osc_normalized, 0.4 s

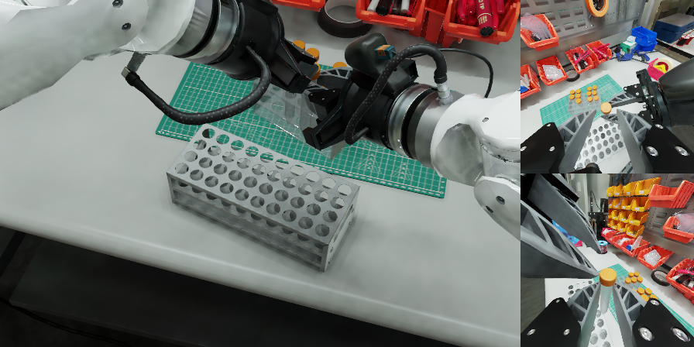R 530 53 236, 57 72 -40, 80 -60 6, 15. L 513 68 288, 55 -45 -70, -64 -77 -1, 31. Camera 13 0 765, 58 13 -80, 21 -98 0

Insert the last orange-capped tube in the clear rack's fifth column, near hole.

[0.000, 0.000, -0.003, 0.000, 0.000, 0.000, 0.99, 0.003, 0.000, -0.001, 0.000, 0.000, 0.000, 0.20]
